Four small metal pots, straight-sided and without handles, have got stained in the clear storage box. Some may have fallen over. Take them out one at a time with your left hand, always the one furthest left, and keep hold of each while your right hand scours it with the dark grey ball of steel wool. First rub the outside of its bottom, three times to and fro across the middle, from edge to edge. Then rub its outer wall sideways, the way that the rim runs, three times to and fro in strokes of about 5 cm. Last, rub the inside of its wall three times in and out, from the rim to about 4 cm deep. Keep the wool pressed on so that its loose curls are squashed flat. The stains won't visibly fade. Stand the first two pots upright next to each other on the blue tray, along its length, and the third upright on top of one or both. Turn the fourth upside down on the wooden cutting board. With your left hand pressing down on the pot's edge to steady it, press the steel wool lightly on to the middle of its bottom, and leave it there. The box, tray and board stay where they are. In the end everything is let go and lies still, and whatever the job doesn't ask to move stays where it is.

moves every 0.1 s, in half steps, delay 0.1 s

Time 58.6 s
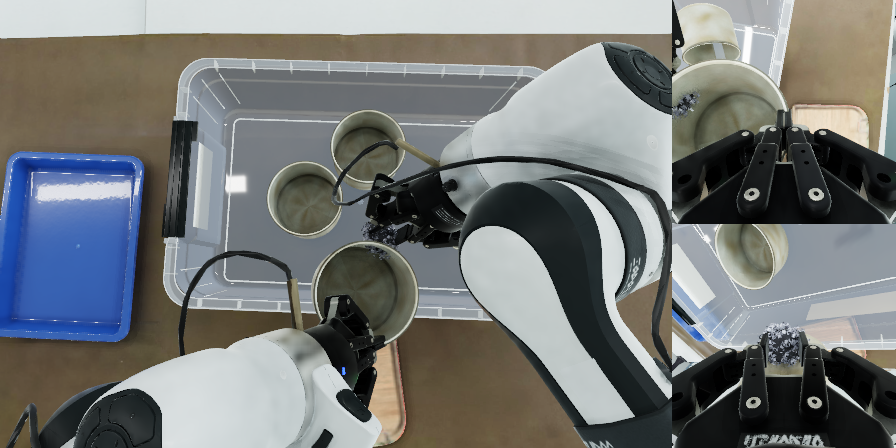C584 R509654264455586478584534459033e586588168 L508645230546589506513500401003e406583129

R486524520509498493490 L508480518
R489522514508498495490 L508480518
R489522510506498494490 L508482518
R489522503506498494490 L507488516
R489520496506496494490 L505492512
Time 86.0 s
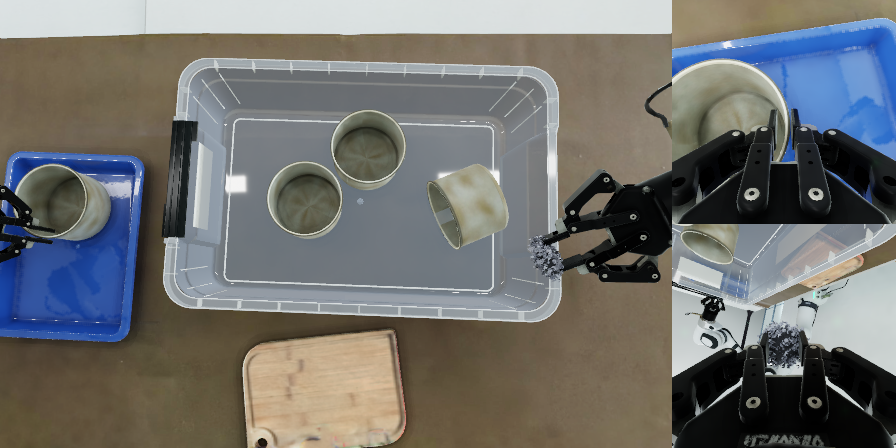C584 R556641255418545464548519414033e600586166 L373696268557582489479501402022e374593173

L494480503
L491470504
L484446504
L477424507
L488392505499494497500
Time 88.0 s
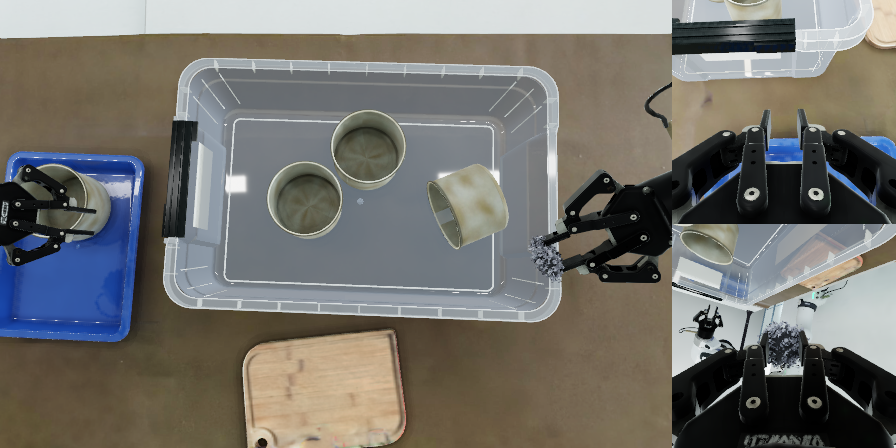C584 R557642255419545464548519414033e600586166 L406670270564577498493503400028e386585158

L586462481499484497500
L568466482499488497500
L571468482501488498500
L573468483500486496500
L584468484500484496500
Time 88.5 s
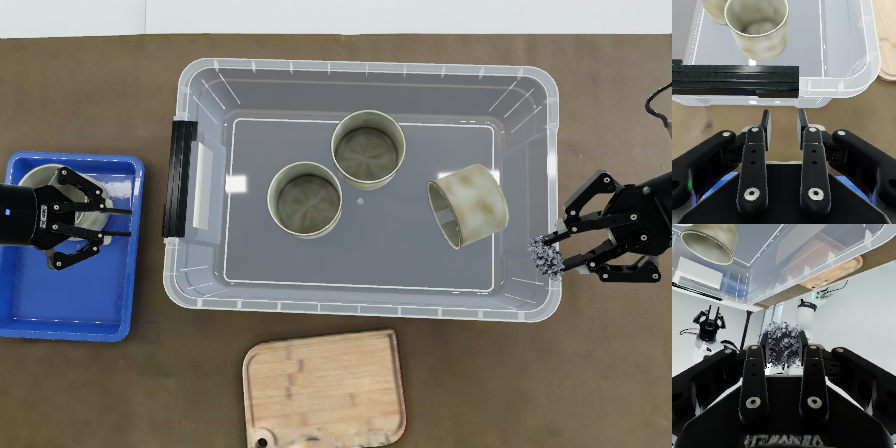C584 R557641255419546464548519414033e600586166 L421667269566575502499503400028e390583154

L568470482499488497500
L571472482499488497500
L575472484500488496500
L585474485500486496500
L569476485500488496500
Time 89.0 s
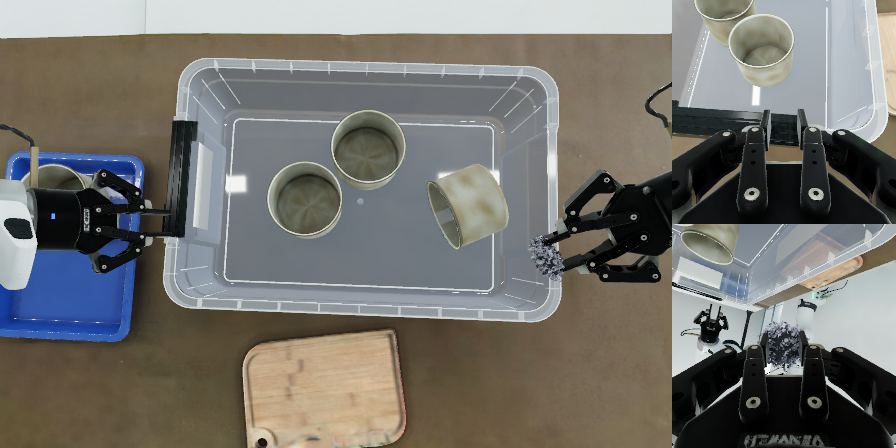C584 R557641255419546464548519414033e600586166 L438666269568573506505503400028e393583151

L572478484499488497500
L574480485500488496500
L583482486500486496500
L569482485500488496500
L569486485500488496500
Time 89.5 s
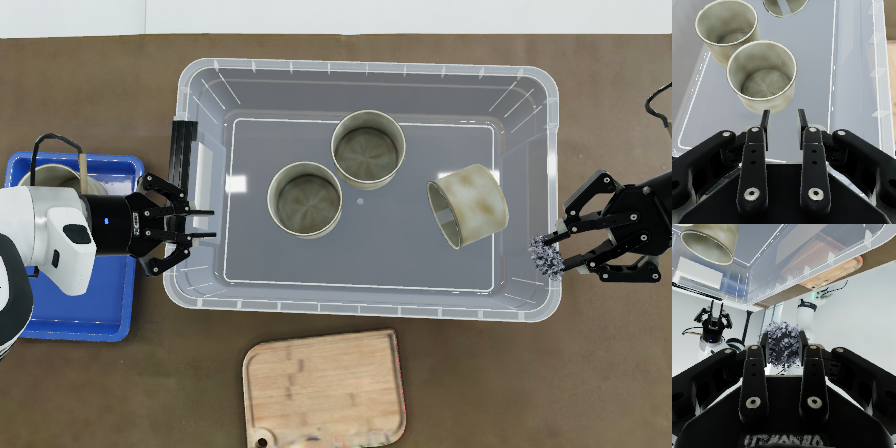C584 R557641255419546464548519414033e600586166 L454667268570571509511503401028e395583149

L573490487499488495500
L581494490500488493500
L566494490499490495500
L566506495499490495500
L567518500500490493500
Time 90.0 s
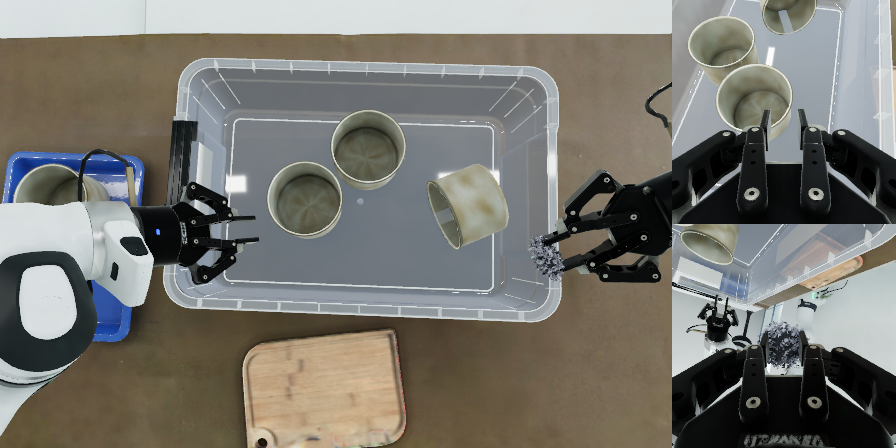C584 R557641255419546464548519414033e600586166 L467669267571569513516502401028e398583150

L577530504498488492500
L564526505498492492500
L554530506498494492500
L542528511500494493500
L536526514501494494500
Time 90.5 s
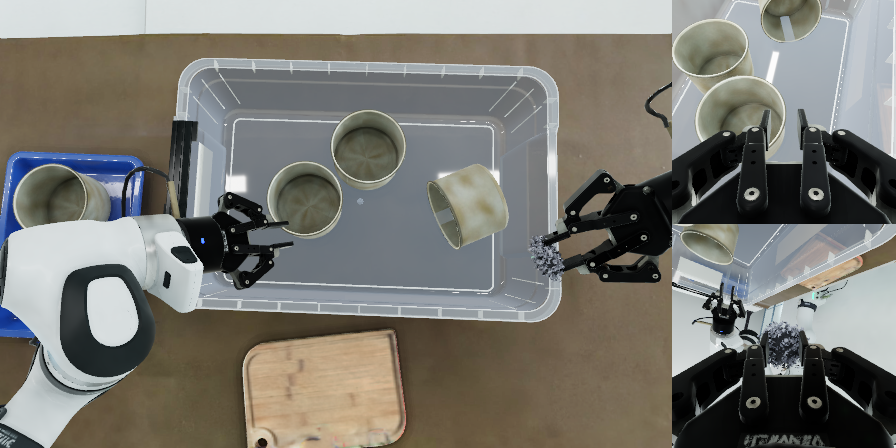C584 R557641255419546464548519414033e600586166 L477677266572568516522500403028e399584153

L532524512501496494500
L528514512501498494500
L523508512503500495500
L521502512503500495500
L521498512504500493500
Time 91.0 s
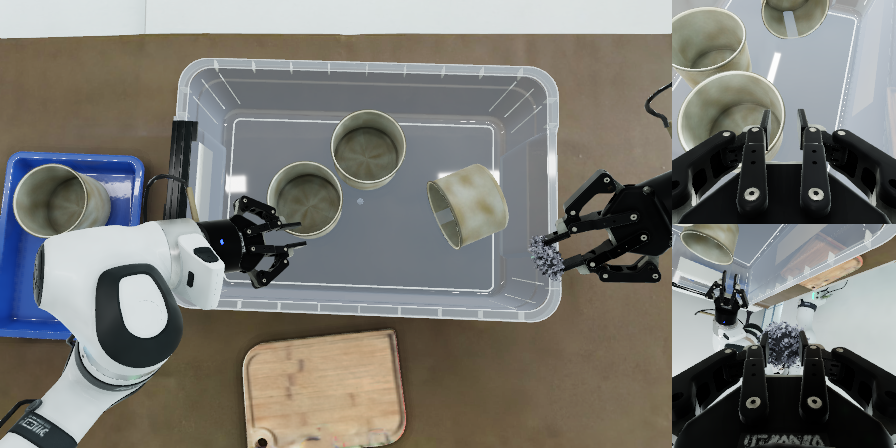C584 R557641255419546464548519414033e600586166 L481684266572567518525499403028e400585158

L521496512504500493500
L520498514504500493500
L520498514503500495500
L518494513505500496500
L517488515505500496500
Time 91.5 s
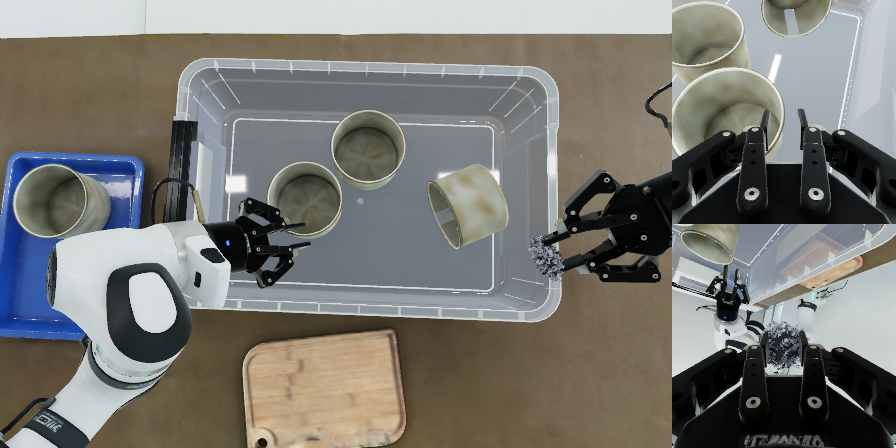C584 R557641255419546464548519414033e600586166 L482687266573566518526498403028e400586160

L515482514505502496500
L513478513505502496500
L513476513505502496500
L513476513503502495500
L513478513503500495500
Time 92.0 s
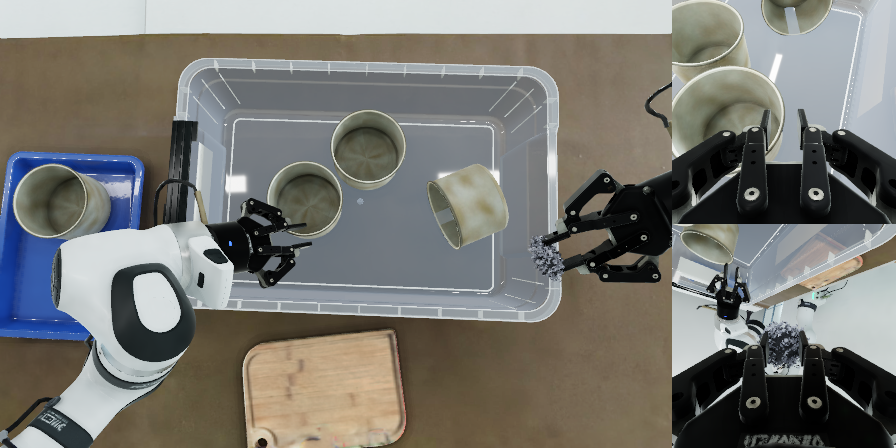C584 R557641255419546464548519414033e600586166 L482688267573566519526499403028e400586161

L510482511
L506490506
L503496502
hold
hold
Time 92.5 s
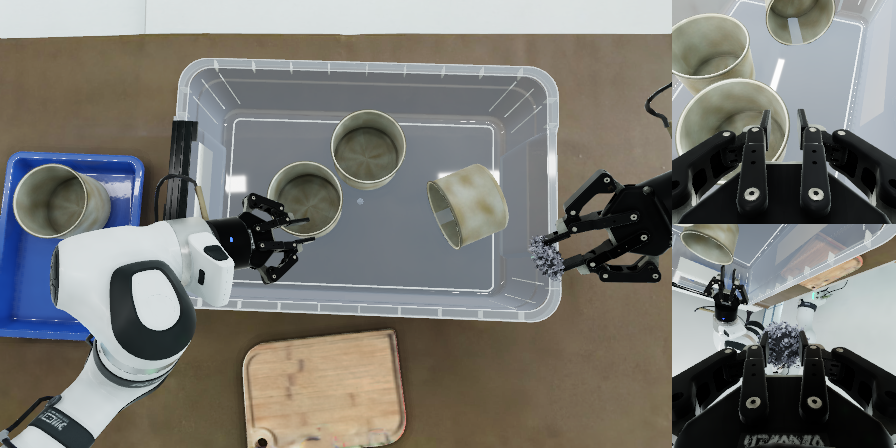C584 R557642255419546464548519414033e600586166 L484685268574565520526500403028e400586161

hold
L507514500
L511524502
L517534503
L517538507
L514536511
L512530512
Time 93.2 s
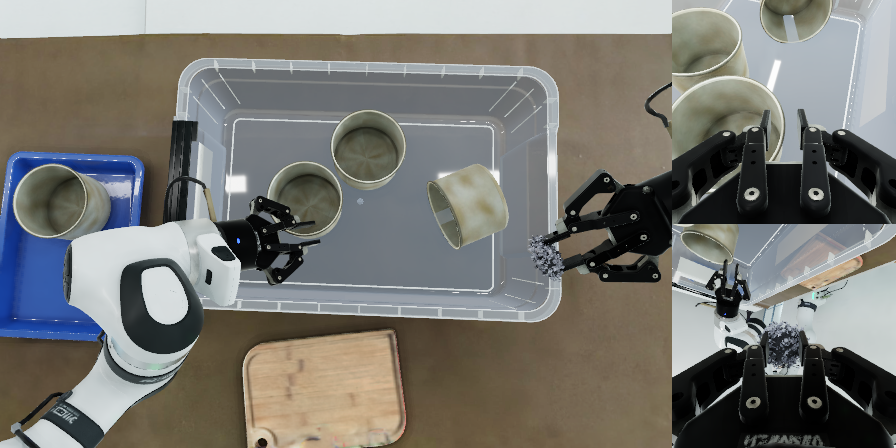C584 R557642255419546464548519414033e600586166 L486690267575564518525499403028e401587164

L510524511
L508518510
L508516510
L508516510
L507516509
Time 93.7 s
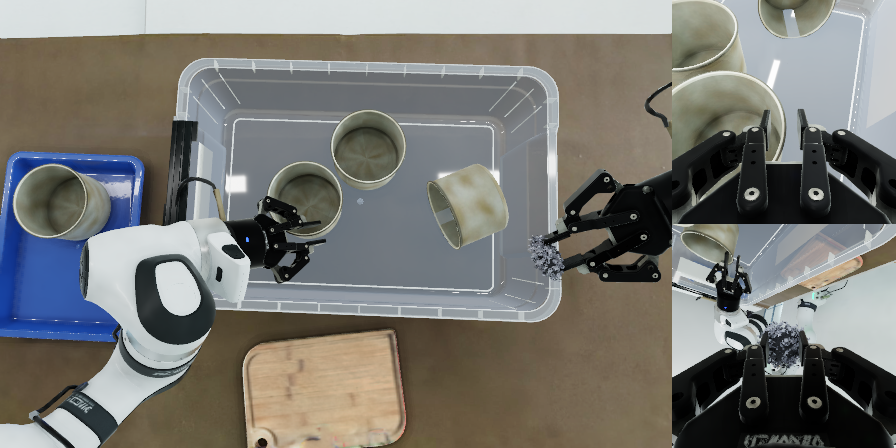C584 R557642255419546464548519414033e600586166 L488694268575564518525498403028e401589168

L504512509
L502506508
L499502509
L499500506
L499500506
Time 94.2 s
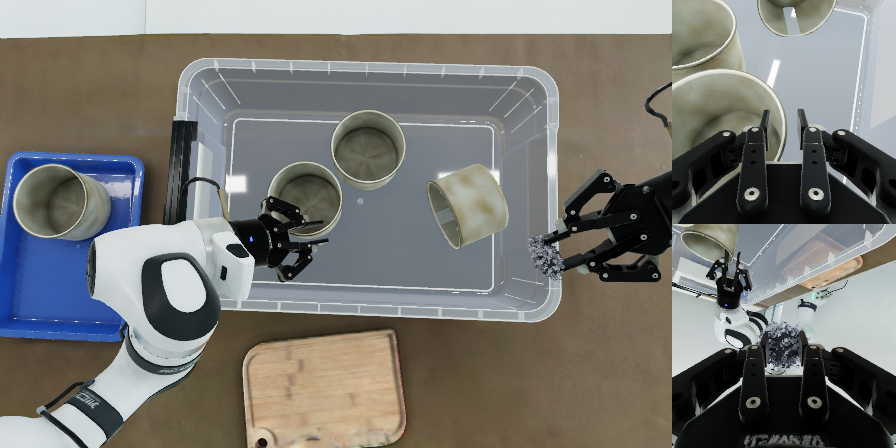C584 R557642255419546464548519414033e600586166 L489696268575564518525498403028e401590169

L499500506
L500500504
hold
hold
hold
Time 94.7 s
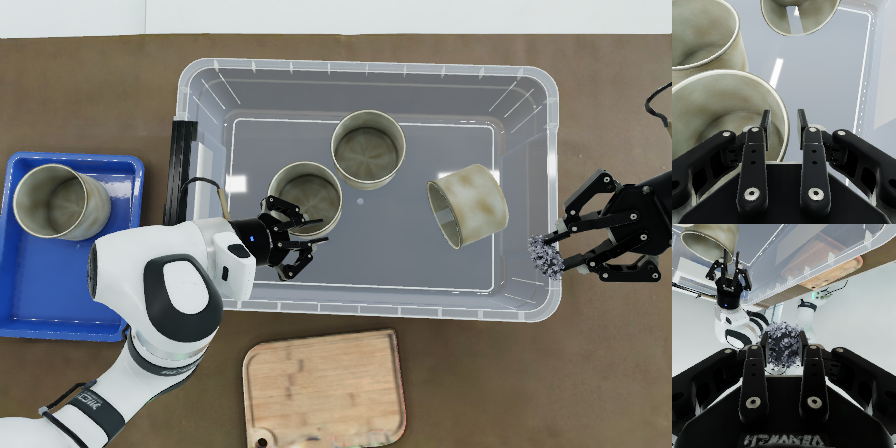C584 R557642255419546464548519414033e600586166 L488696269574564519526500403028e401590169

hold
L500500500500500500472
L500500500500500500472
L500500500500500500473
L500500500500500500490
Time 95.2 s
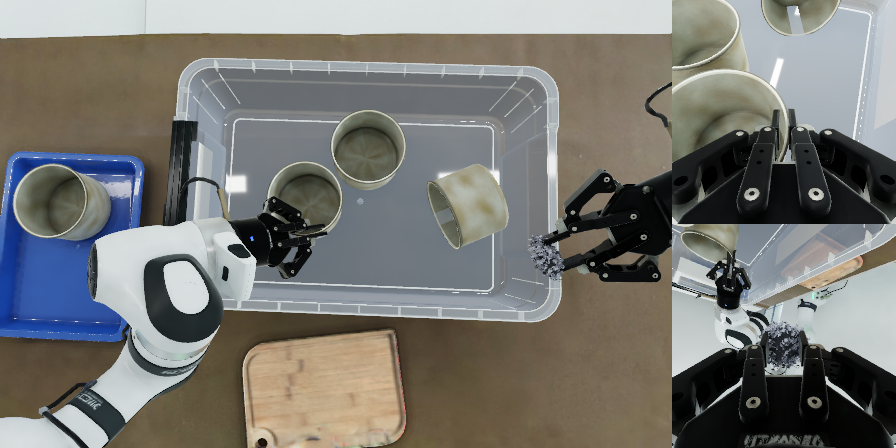C584 R557642255419546464548519414033e600586166 L488696269574564520526500403005e401590169

L500500500500500500495
L500500500500500500495
L500500500500500500495
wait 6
L500494500
L500486500
L500464500
L501440498
L503412495
L504392486
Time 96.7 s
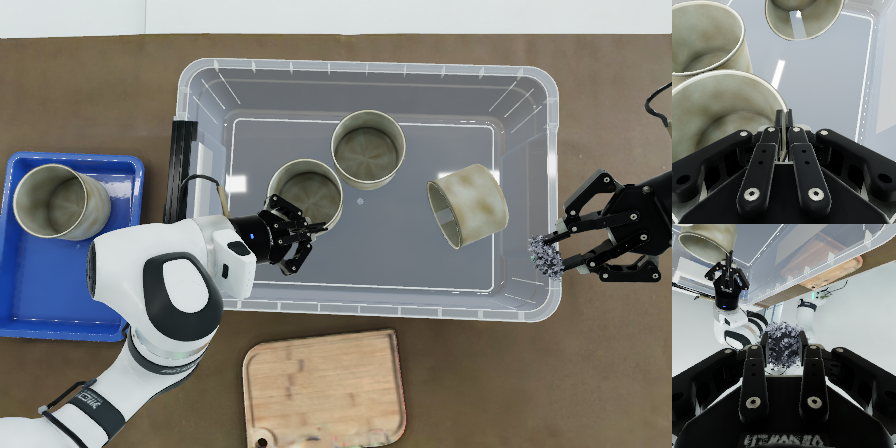C584 R557642255419546464548519415033e600586166 L489693271574564521527500404005e401590169

L500390477
L503390467499506502495
L506392459501506503495
L508394458501508503495
L504420463500506504495
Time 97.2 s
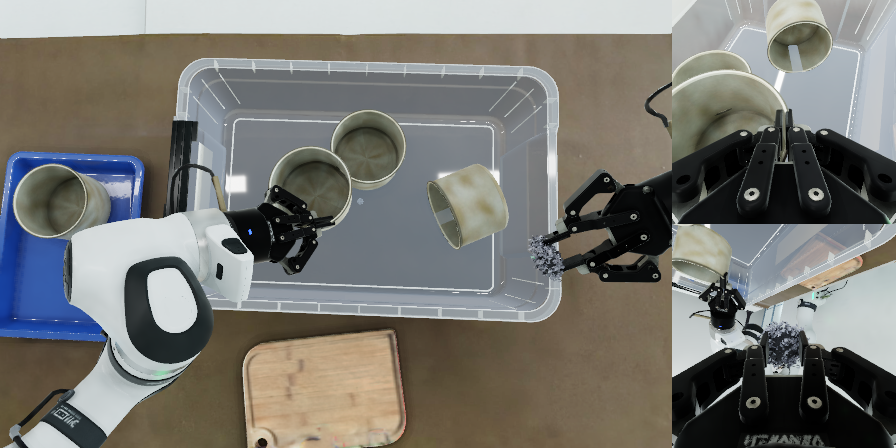C584 R557642255419546464548519415033e600586166 L493675270576561521526501403005e401586161

L508422458504510500495
L513422454509514496495
L521414449512516491495
L517428456512514491495
R502496508 L521426452516514489495
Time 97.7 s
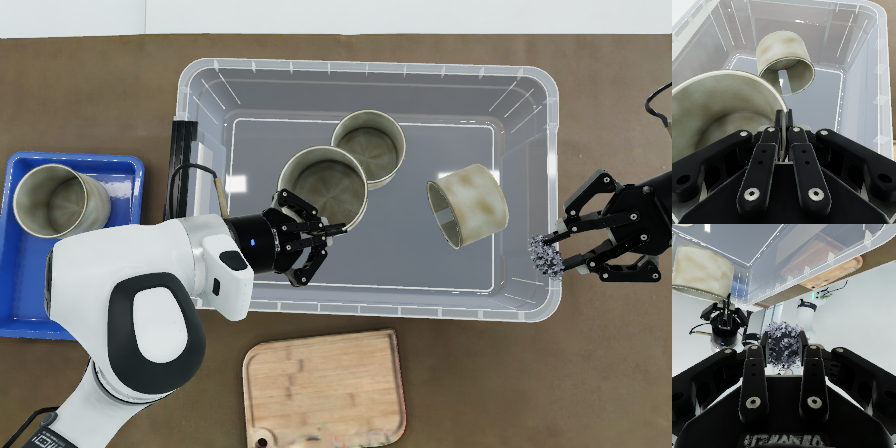C584 R557642255419546464548519414033e601586166 L498661265580557520520506402005e402584153

R505492515 L528424449517516487495
R508488521 L535418441521518484495
R508492518 L523432449516514489495
R510488529 L527432446518512490495
R511486541 L532430442519514488495
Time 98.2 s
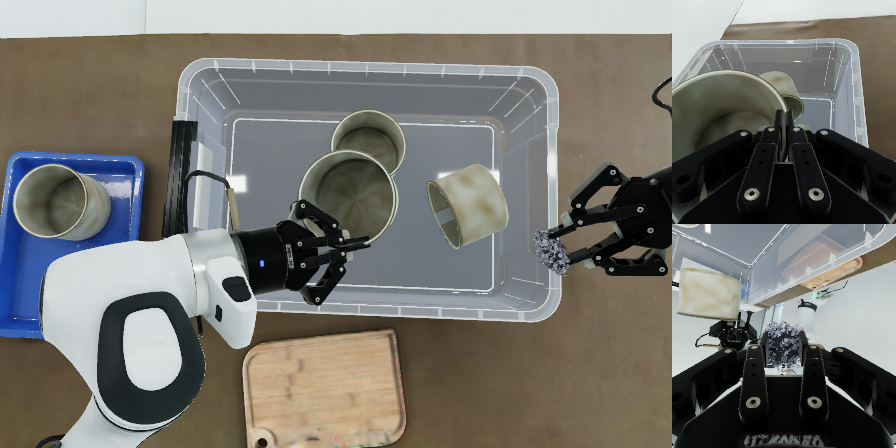C584 R558640258419546464548519415033e601588168 L506650260586547519513515402005e402583147

R513482552 L539426435523516485495
R509484545 L526440444519512488495
R483498532 L529440443521512489495
R459510518 L531440439522512487495
R439518508 L539436435523512485495
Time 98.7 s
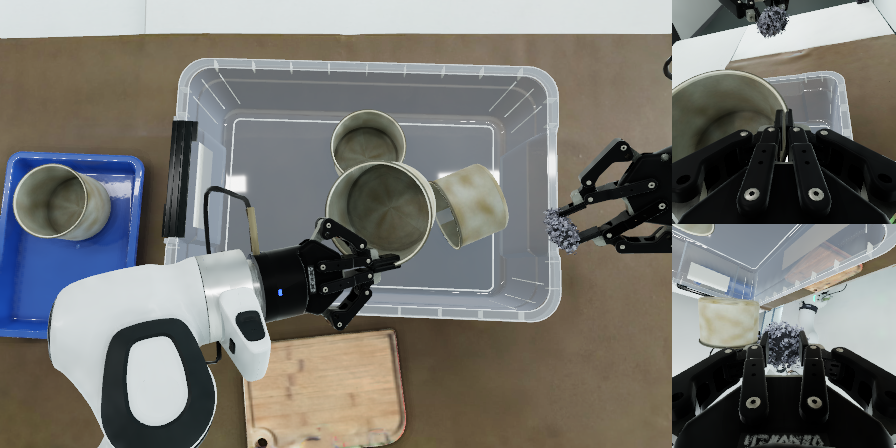C584 R559639263420547463550518415033e602590173 L515640253591537518509526404005e402582143

R444514509 L527446442519510488495
R443518501 L526450444518510490495
R449518496500506504490 L521454449518508490495
R452520490500506504490 L520456451517508491495
R456518488501506503490 L515460455517506491495
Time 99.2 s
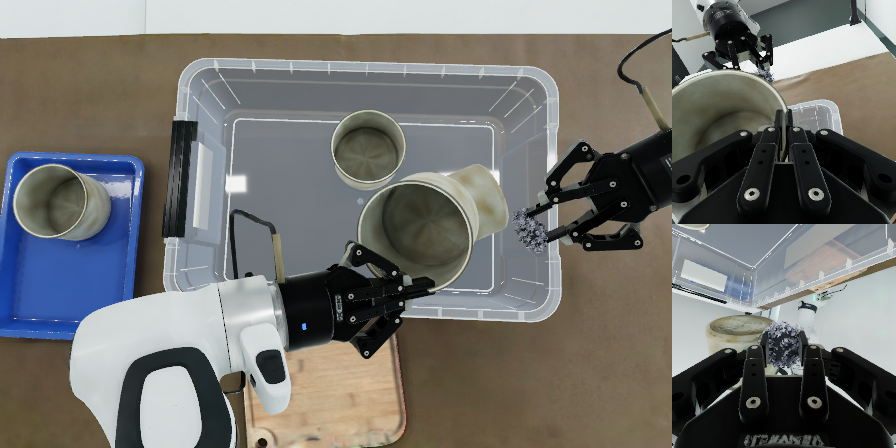C584 R552642263420546461551517416033e600591175 L523633246594528517507534406005e403582140

R462512489502508504490 L509464461513506494495
R467508490502508504490 L506468466512504495495
R470504487502508504490 L502472469509504496495
R473502486502508504490 L503474472510504494495
R473500486503508502490 L503474472510504494495
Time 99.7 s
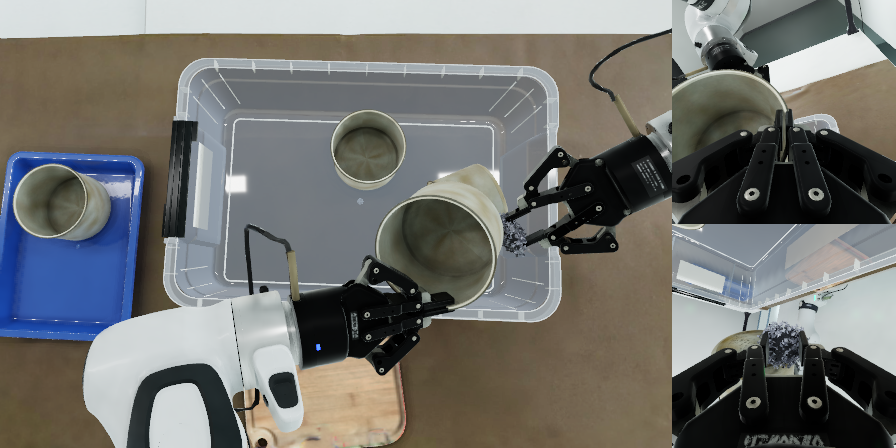C584 R547646263420545460551516416033e599591175 L527629242596523516506539408005e403582139

R472500484505508503490 L503474472509504496495
R472500484505508503490 L503474472509504496495
R477498484505508503490 L498474476508502498495
R480496486505508503490 L495476481508502498495
R484494488505506503490 L491478483505502499495
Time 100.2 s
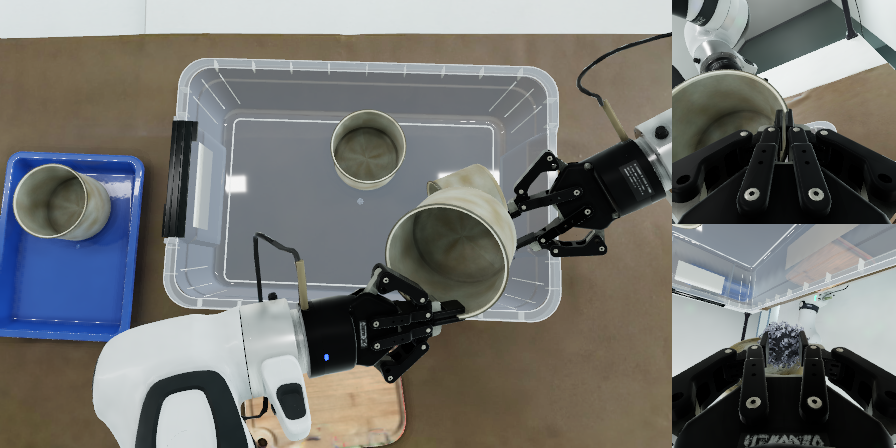C584 R545647262420546460551516416033e598590174 L529628240597521516506542409005e403582138

R486494489505506503490 L490480485
R486494489505506503490 L490480485
R486494489505506503490 L490480485
R488496488503506502490 L490482485
R494500487 L489488487
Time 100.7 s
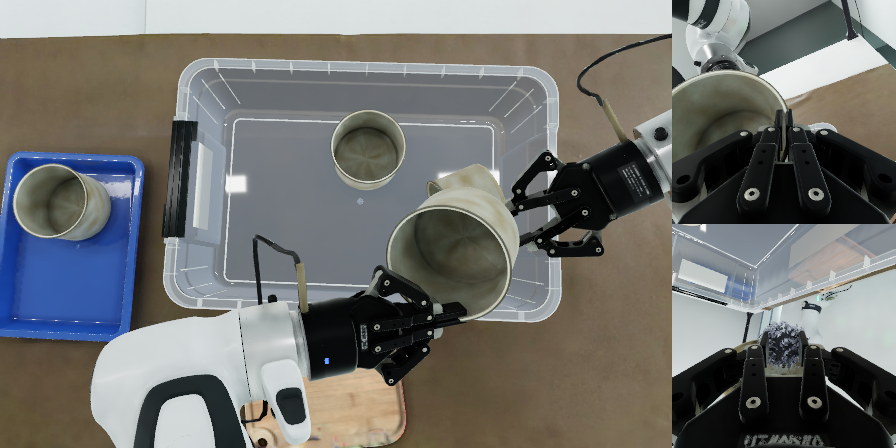C584 R544646262420546462550518415033e598590173 L529626240597520516506543410005e403582138

R499504490 L490498489
R503506495 L490506494
R503506499 L492510498
R502504504 L496508500
R500502504
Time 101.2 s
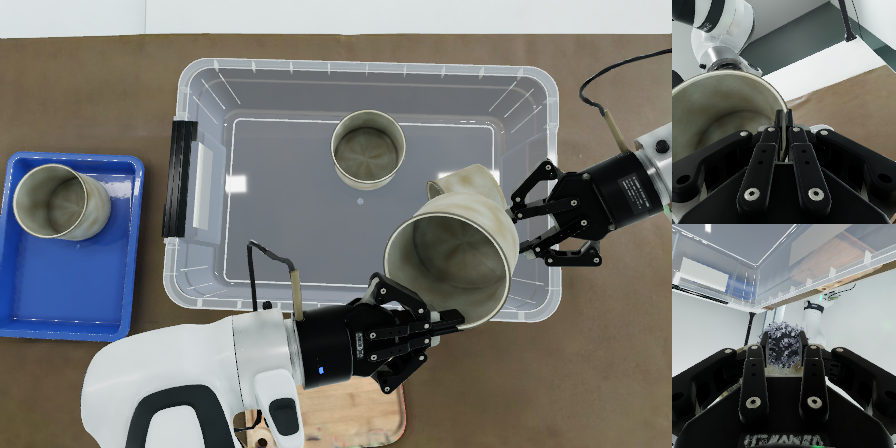C584 R543646260419545464548518414033e598588169 L528625238597520515505544410005e402582135

R499500506
R499500506
R500500504
R501500505
R501500505
R501500505
R501500505
R500500504
R500502504
R500502504
R501504503
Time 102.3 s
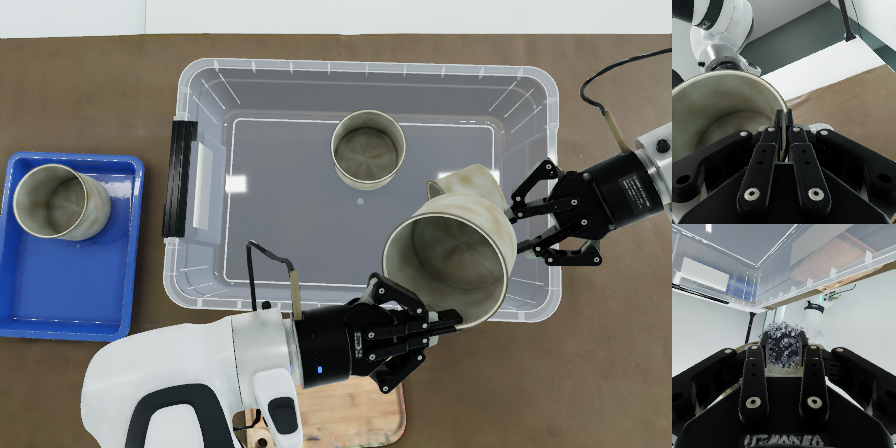C584 R543646260418546464548519414033e598588169 L528626238597520515505544410005e402582135

hold
hold
hold
hold
R499496497
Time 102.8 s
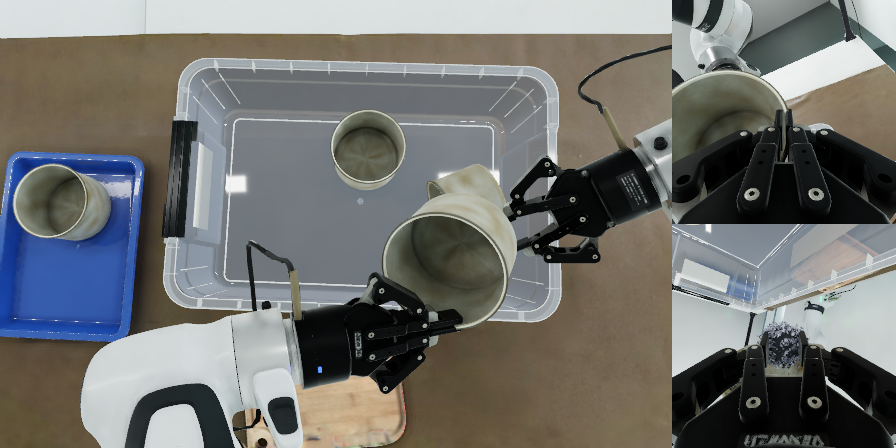C584 R543646261419546464548519414033e598588170 L528626238597520515505544410005e402582135

R499498497
R500498496
R500498496
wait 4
R495482488
R491462476 L501500503501500503495
R492452467 L501498503500500504495
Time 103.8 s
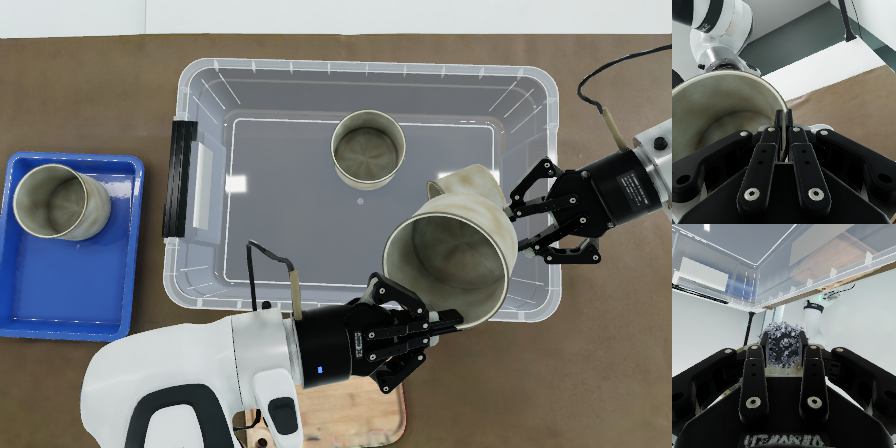C584 R543646260419545463549518415033e598588170 L528626238597520515505544410005e402582135

R493444461 L501500503500502507495
R501456463 L499502502500502507495
R508470467 L497506501500502507495
R487492487 L496508502500502507495
R466506503 L497510501500502507495
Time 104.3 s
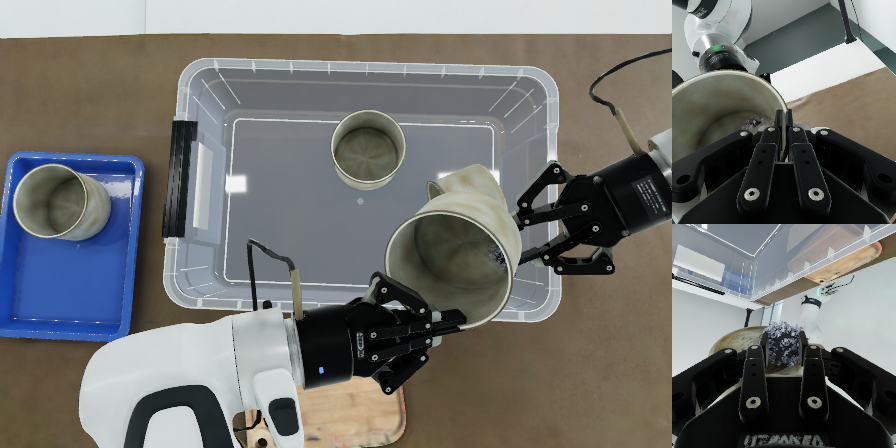C584 R543638257419546463550518415033e597587167 L528624238597520515505544410005e402582135

R442514519 L496512502501500505495
R420518534 L497510501
R405518544 L500510500
R401514553 L501510498
R403510559 L501508498
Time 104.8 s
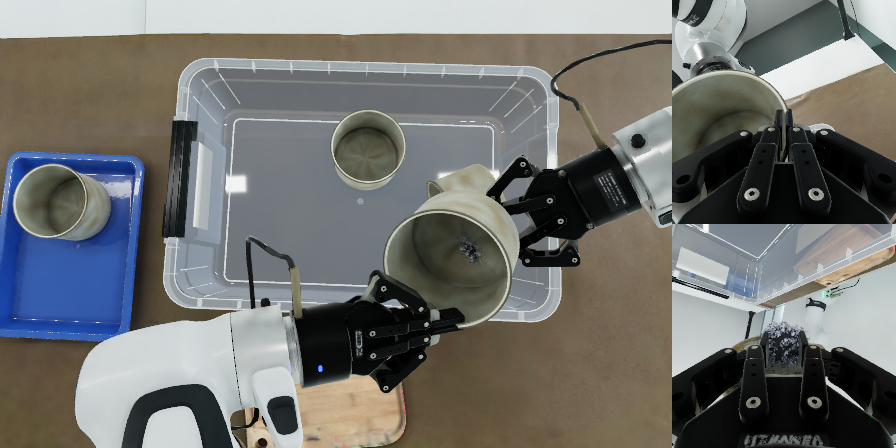C584 R533642260420547463549518415033e595588169 L528624239597522515504544410005e402582135

R403506561 L501508498
R454494531 L501508498
R503484502 L500506500
R546474476 L498506499
R573466459
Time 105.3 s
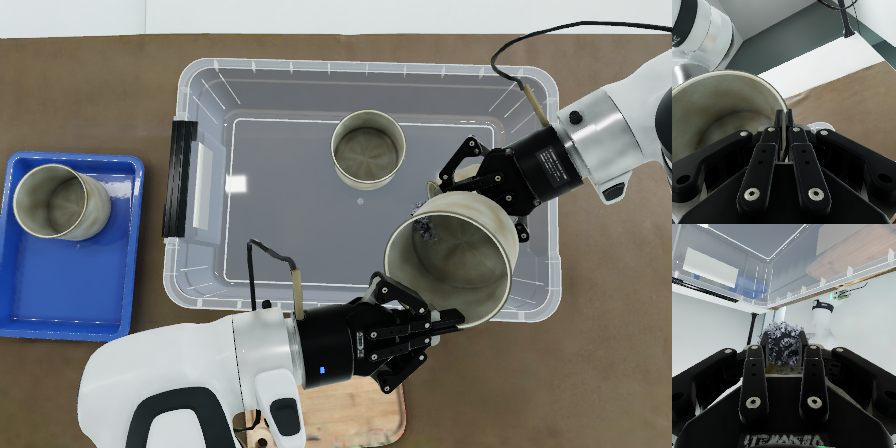C584 R524644266420546462550517415033e593591175 L528625238596523515504544410005e402582135

R586464444
R591468433
R589474425
R586478421
R533490448
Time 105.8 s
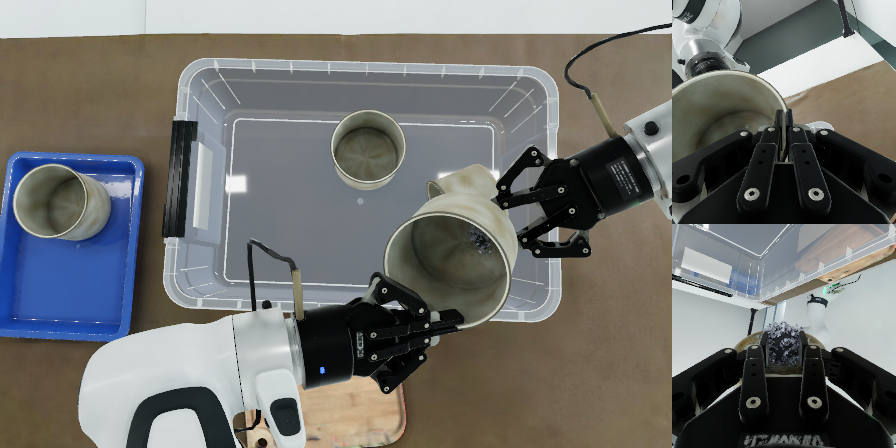C584 R541639260418545463548517414033e597589171 L528626238596523515504544410005e402582135

R483502478
R439512501
R414518519
R403518531
R398514542 L505500496
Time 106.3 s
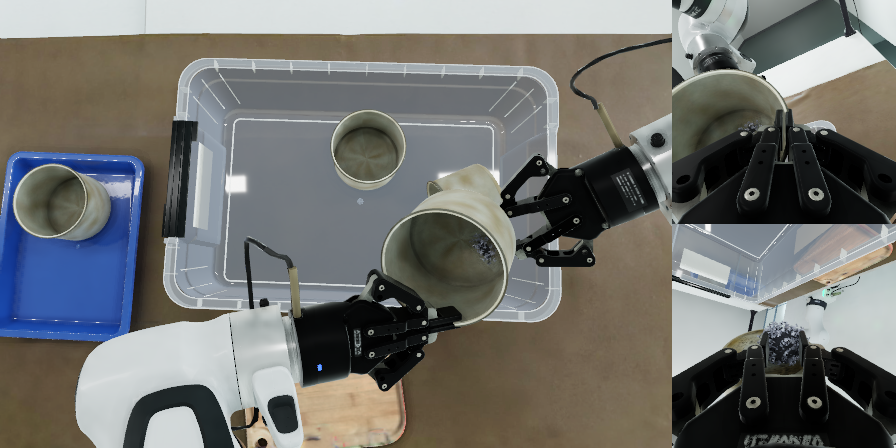C584 R535641260419546464549518414033e596588170 L527625239596523516504544410005e402582135

R401508550 L505500496
R401504558 L505500496
R452492530 L505500496
R502480501 L505500496
R545470475 L504500498
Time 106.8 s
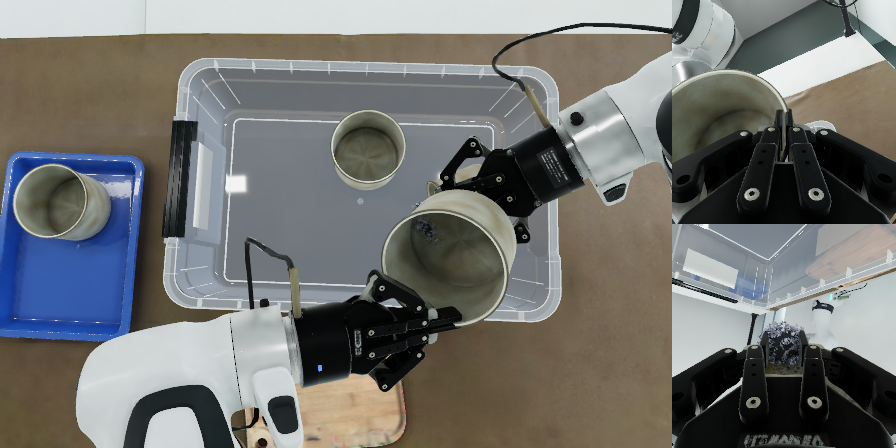C584 R523645266420547463550517415033e593592176 L527626239596523515504544410005e402582135

R571464458
R586464444
R588468434 L498498503
R589474425 L498498503
R586478421 L498498503
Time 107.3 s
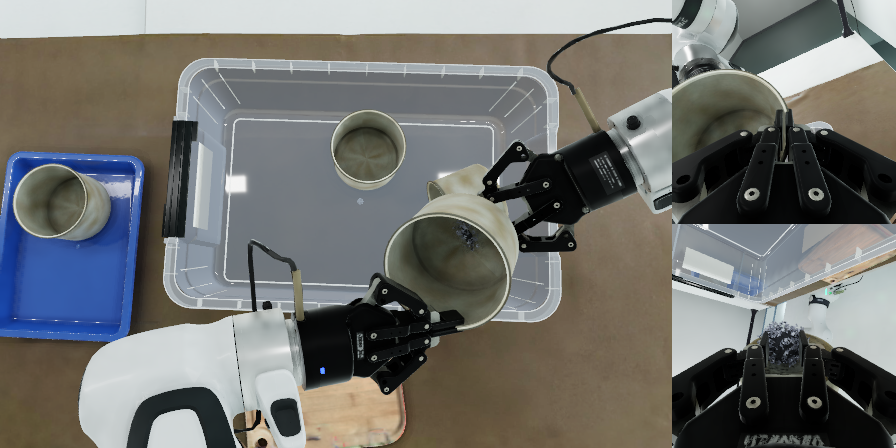C584 R537640262418544463548517414033e596589172 L528626238596523515503544410005e402582135

R533490448 L498498503
R483502478 L498498503
R440514504 L498498503
R414518519 L498498503
R403520531
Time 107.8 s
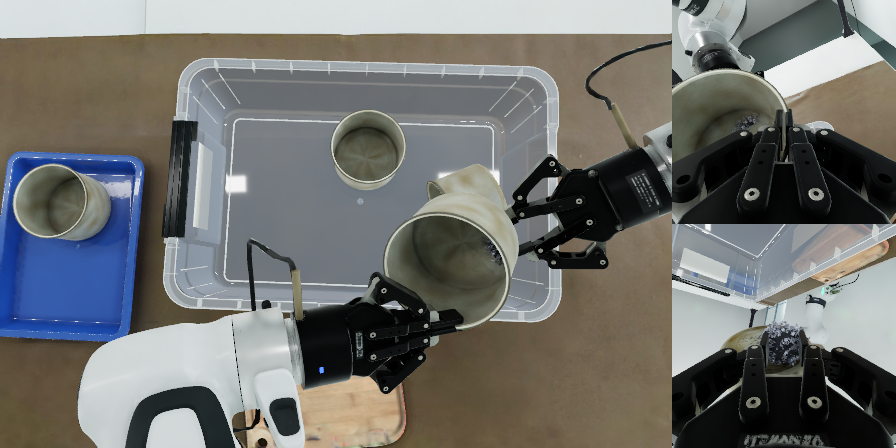C584 R538640260419546464548518414033e597588169 L527626238596523515504544411005e402582135

R398514542
R401508550
R401504558
R452492530
R502480501
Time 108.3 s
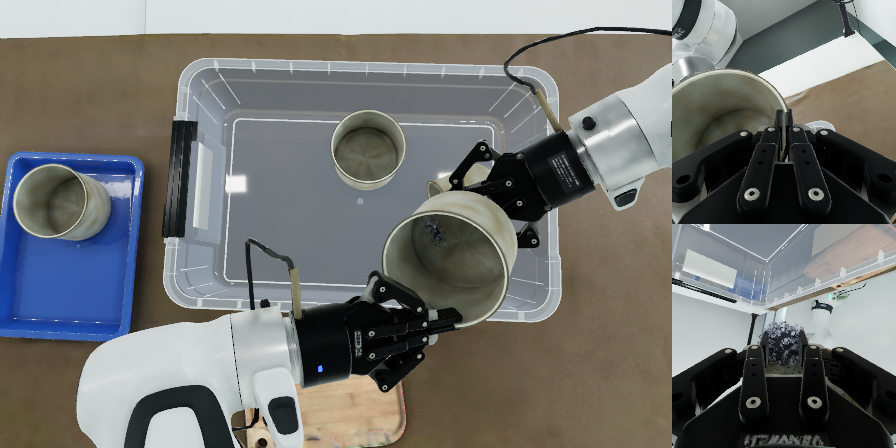C584 R523645266420547463550517415033e594591174 L527626239596523515504545411005e402582135

R545470475
R568466459
R561470459
R555476454
R547482451
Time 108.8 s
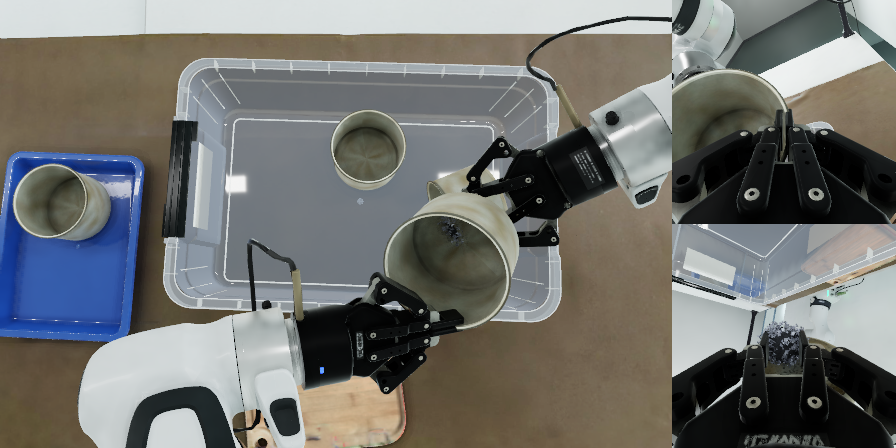C584 R532641264419545463549517414033e595590174 L528626238596522515504544410005e402582135

R544486449
R539488449
R528492456
R525492457
R523494460
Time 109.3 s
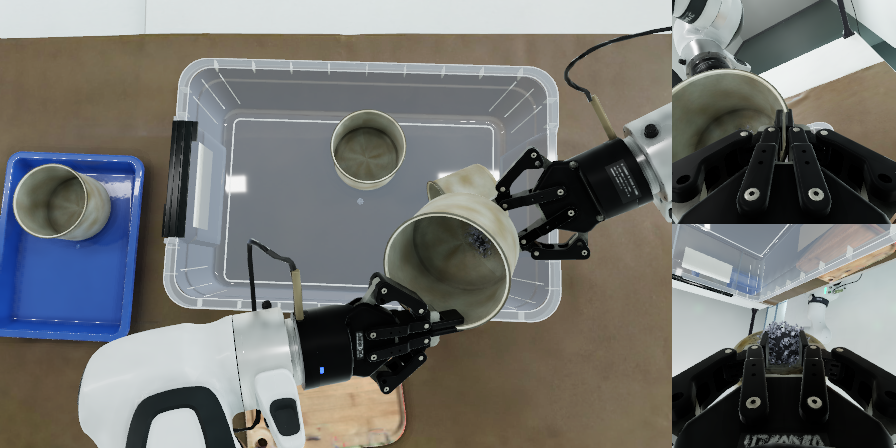C584 R537640261418544464548517414033e597588170 L528625238596522515504544410005e402582135

R524494459
R524492459
R526492460
R526492460
R522494462
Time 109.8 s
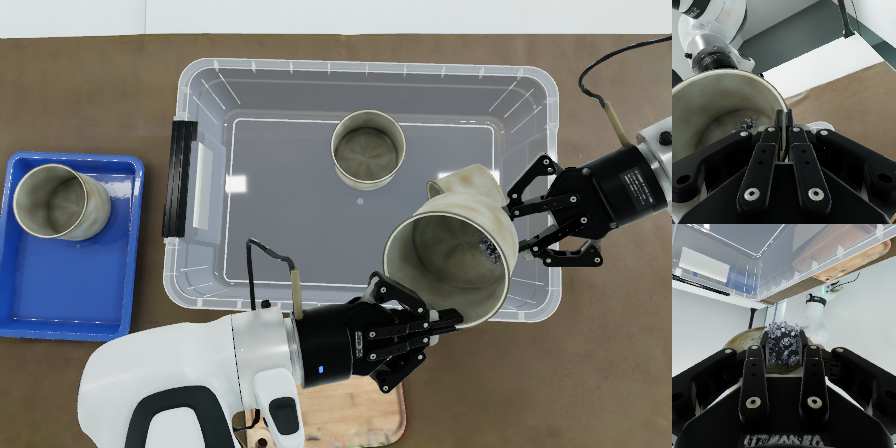C584 R540639259418544463548517414033e597588168 L528625238596522515504544410005e402582135

R516496465
R509496468
R508498470
R508498470
R506496474
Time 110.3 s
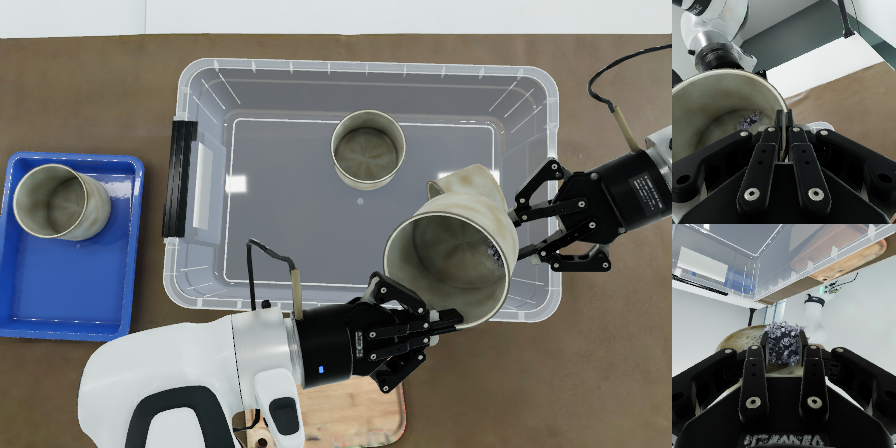C584 R542639257419545463548517414033e598587166 L528625238596522515504544410005e402582135

R503496479
R498496487
R496498495
R494502503
R493504508
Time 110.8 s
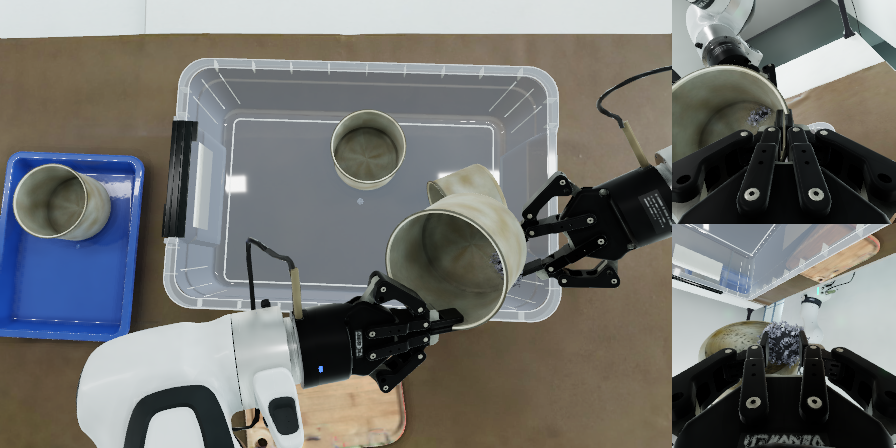C584 R543638254419546464549518414033e598585163 L528625239596522515504544410005e402582135

R495504509
R495502509
R496514507505498499490 L497506498497500505496
R500524504508498498490 L493510496494500510496
R506540497514494492490 L485516494488498521496
R517552491519492488490 L477522491483498529496
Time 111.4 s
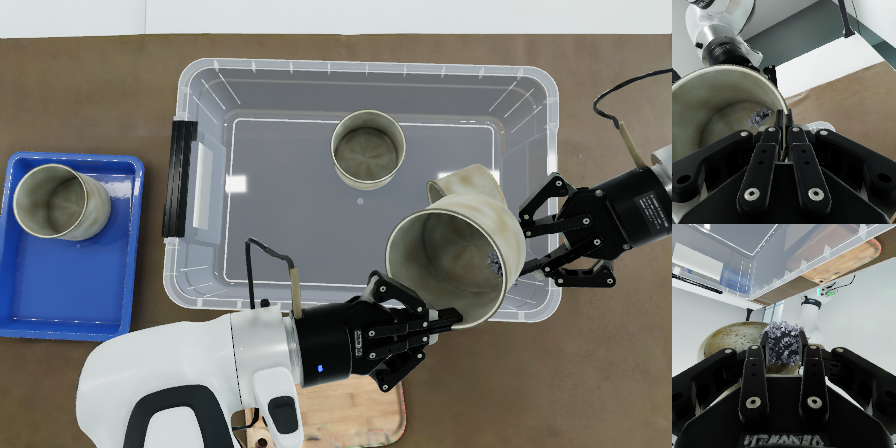C584 R543640254420547464550521416033e598585162 L527626238596525514502543410005e402582135

R519554495525490485490 L469524489479494539496
R522552499531490483490 L463518488477492542496
R513546510533488480490 L459514487478488545496
R504542521533486480490 L457512486478486545496
R489538535534484478490 L457512486478484545496
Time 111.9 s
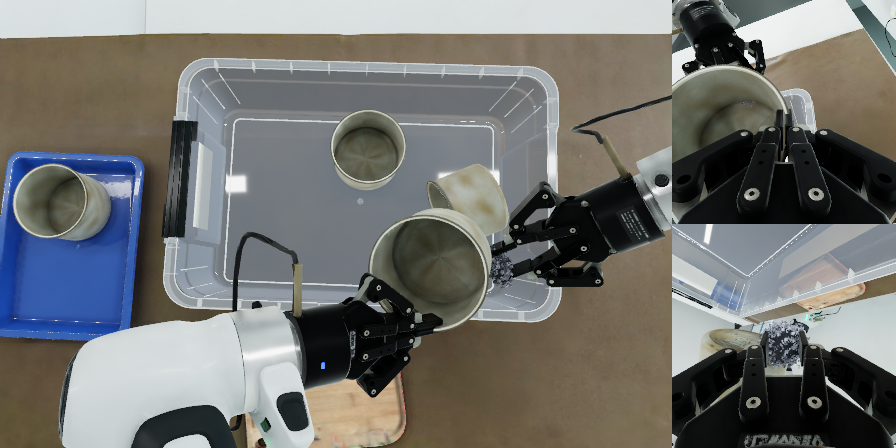C584 R544648254426559466558529424033e597584161 L523633237587548511496530405004e403582133

R477538547533482480490 L459514487478486545496
R464538558531482479490 L459514487477486547496
R453536568531480479490 L458516489479484548496
R441536572529480478490 L461514491480484546496
R435536575527480479490 L463512492483482544496
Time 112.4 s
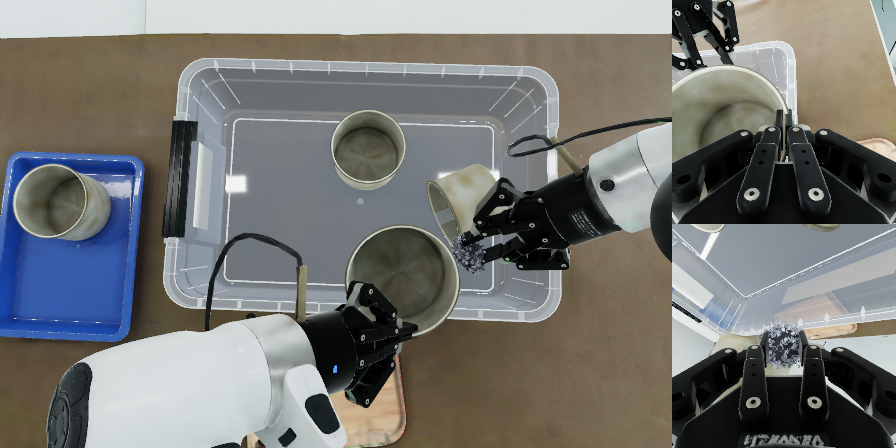C584 R536654259438574473570536438033e593584161 L516638234568572508496515401004e404582131

R449532567519484483490 L472506497487486534496
R445530562516484484490 L474508501488486532496
R438526561516484484490 L475512504489486535496
R443524557515486486490 L478510506488486532496
R432518548514488485490 L483510509489486531496
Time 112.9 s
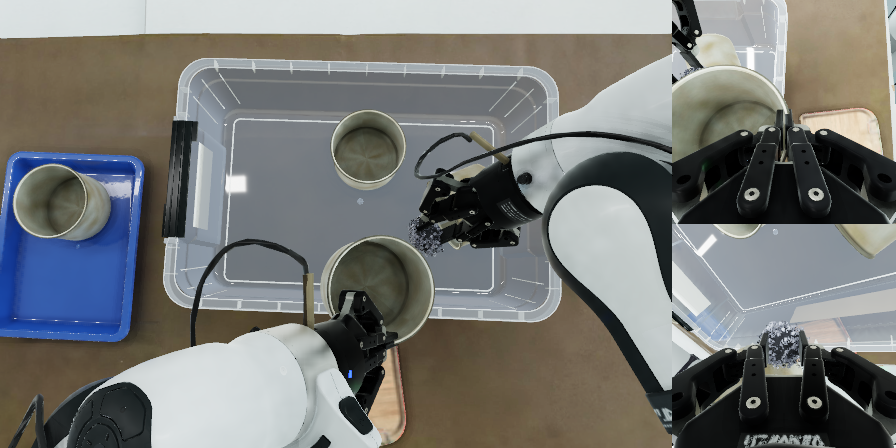C584 R523657265449583477580536453033e589587165 L511642231550587506501507400004e405582132

R432516541513490487490 L484510511490486529496
R448512537509496489490 L487506513491488523496
R455506529505498491490 L490502513494490518496
R465504524502502492490 L492498514496490514496
R473504521501504494490 L492496514497492512496
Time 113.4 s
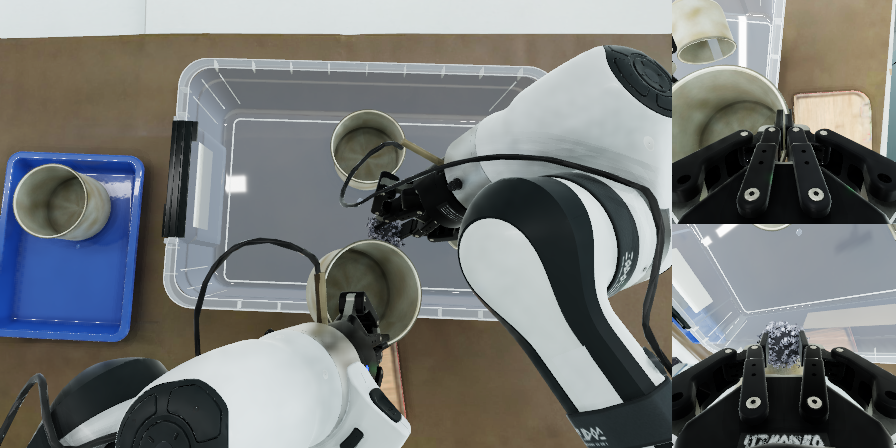C584 R511657266455587480586535462033e585588168 L509645231537593504505502400004e406582136

R482506515500504496490 L493494512498492511496
R488508512500504496490 L493492512499494509496
R495508509499504495490 L494492515499494506496
R499508506499506495490 L494492515499494506496
R501506503499506495490 L497494512500496504496
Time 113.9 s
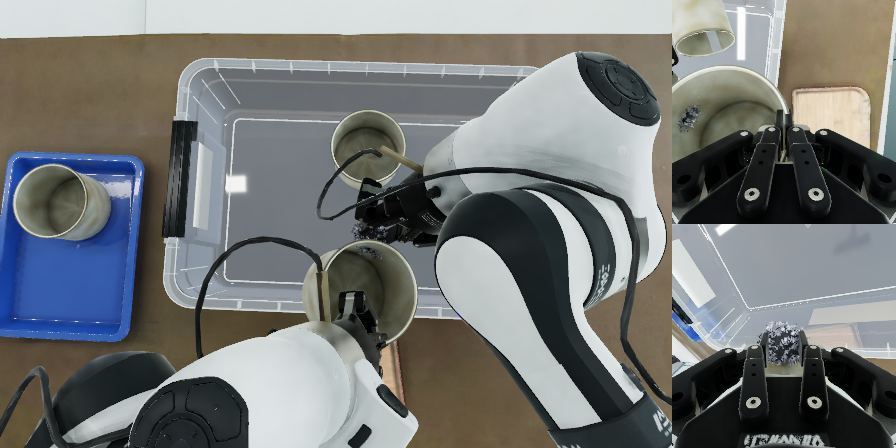C584 R506656264456587480586535463033e584588168 L508645231534594504507501400004e406582138

R502506501500506496490 L498496511
R501504494500506496490 L500498507
R501504491499506495490 L500500507
R502506489499504495490 L500500504
R503504488498504496490
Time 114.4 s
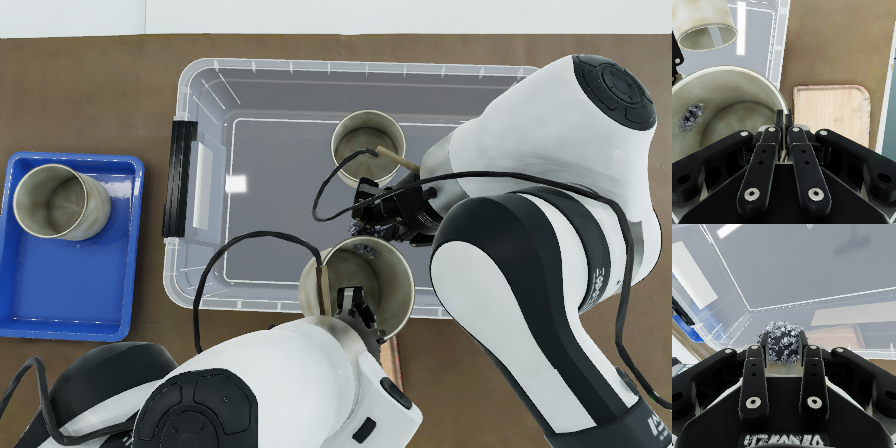C584 R506656264456588481586535463033e584588168 L508644232532595503509501400004e406583140

R503504488498504496490
R503504488496504495490
R503506488496504495490
R503504488
R503504488
